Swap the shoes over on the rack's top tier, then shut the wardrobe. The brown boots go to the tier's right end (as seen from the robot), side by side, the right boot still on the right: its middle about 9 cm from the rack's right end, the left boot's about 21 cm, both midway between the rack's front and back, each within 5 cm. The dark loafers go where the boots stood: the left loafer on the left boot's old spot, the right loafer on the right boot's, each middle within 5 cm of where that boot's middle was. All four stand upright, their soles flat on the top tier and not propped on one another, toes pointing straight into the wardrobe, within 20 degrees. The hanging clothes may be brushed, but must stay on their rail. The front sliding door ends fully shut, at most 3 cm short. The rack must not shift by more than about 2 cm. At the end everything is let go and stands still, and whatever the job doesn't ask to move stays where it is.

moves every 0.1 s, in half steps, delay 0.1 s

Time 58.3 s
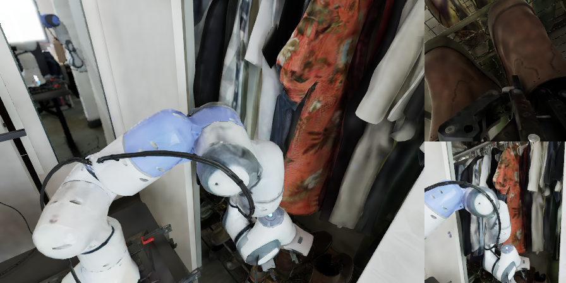C533 R577712382541587527483478596007e505568345

R498498501501500502521
R498498501501500502520
R490508497498500505511
R486512496498500507500
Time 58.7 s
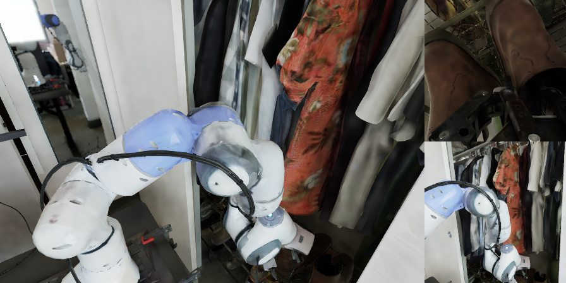C533 R579710382543586528483477596026e505568345

R484512497498500507500
R484512497498500507500
R486510496498500507500
R489508498
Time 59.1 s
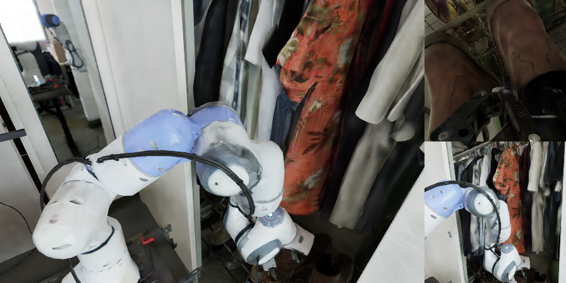C533 R578711382542587528483478596027e504568345

R493504498
hold
hold
R495468491
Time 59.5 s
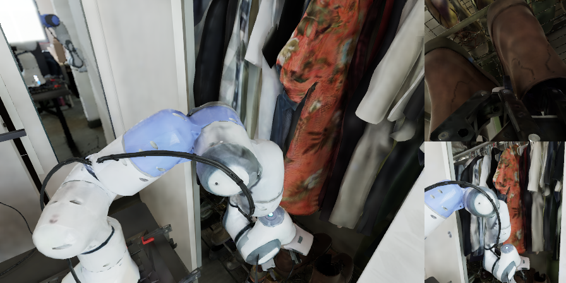C533 R577712382540587527483478596027e504567345

R488436483
R477422483499492498500
R467416484497484497500
R456430490492472496500
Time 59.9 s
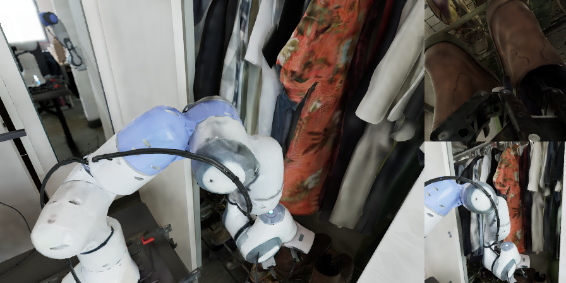C533 R576706381541587528482477596027e502563342

R450446496490464497500
R447462506490456495500
R446472510489450493500
R448480514489446493500
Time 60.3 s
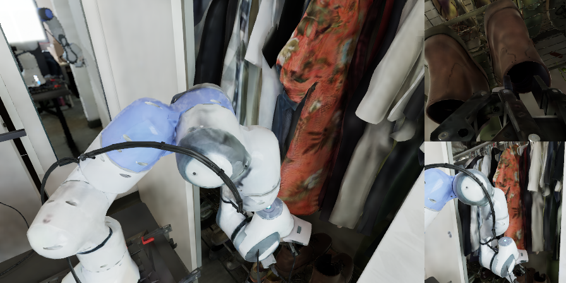C533 R570699381537587532466481592027e498556337

R450482515489446493500
R457486515489446491500
R461488516489446491500
R465494516490444491505
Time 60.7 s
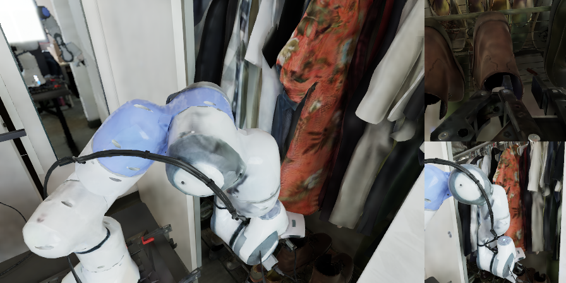C533 R562697384530588536442487580027e496554331

R471500519490444491505
R479506518492444488508e500520439
R484516520492446490500
R485522529494446489508
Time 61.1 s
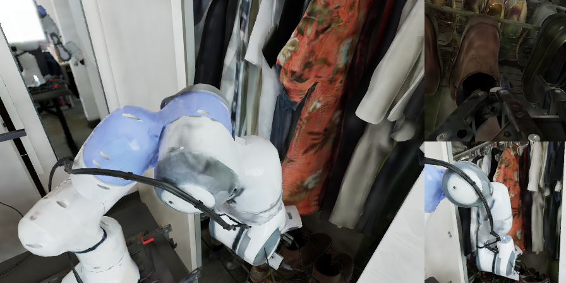C533 R556696386522590538422494562034e494554323

R490526531495446491500
R495528534497444491507
R499528534497444491500
R501526534499446490508
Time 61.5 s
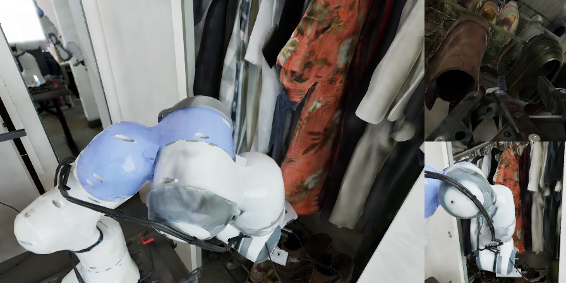C533 R551699388514592537407499538042e494557315

R500526536499446490500
R500526536499446490507
R498526537499446490500
R498526537499446490507
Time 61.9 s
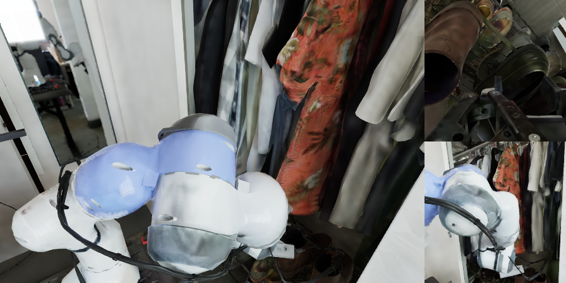C533 R547702391506593536401502511050e495563309

R498528537499446490500
R498528537499446490507
R500528536499446490500
R498526537499446490507
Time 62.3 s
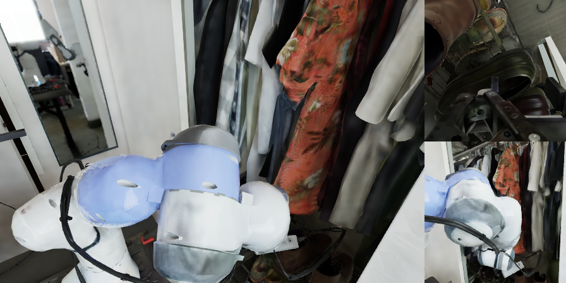C533 R544705394499595532402505483057e496567307

R498526537497448491500
R496528537497448492507
R497530541497446491500
R497530546497448491500e528532533
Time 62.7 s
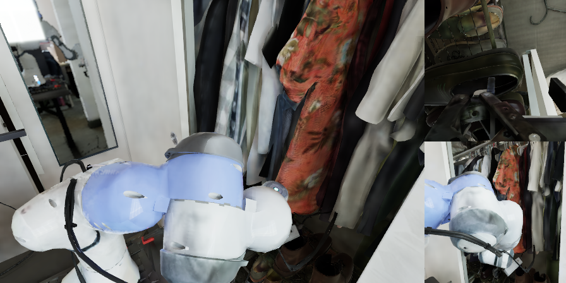C533 R541708397494596528410507457065e498570307

R499528547497452492500
R502524544497460492500
R506522540498468494500
R507520538500474494500
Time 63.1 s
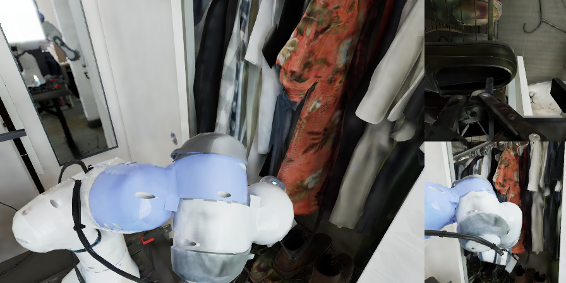C533 R538710401490597522422507437067e500572310

R508520535500478494500
R506520536501478496500
R506520536501478496500
R508518535502482495500
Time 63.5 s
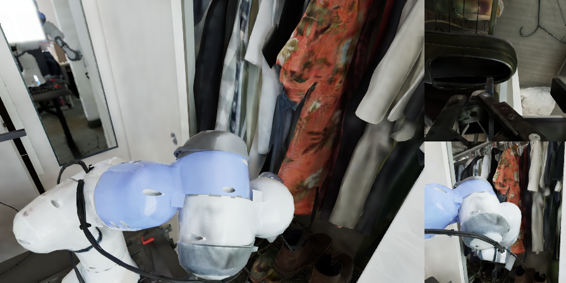C533 R537711403489598519430506429067e501572313

R510516530503488497500
R513514525503492497500
R514514523504496499500
R514514521
